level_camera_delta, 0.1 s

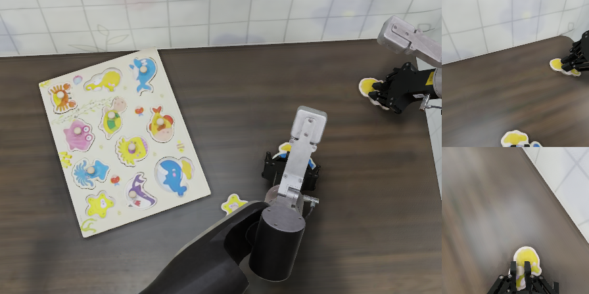R 277 956 431, -53 81 26, 43 0 90, 11. L 122 957 304, 20 70 68, 96 -1 -27, 11. Camera 978, 0 95 32, 100 0 0

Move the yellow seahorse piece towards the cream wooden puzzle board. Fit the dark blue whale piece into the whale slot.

R500496499500500500490 L500496500500500500490
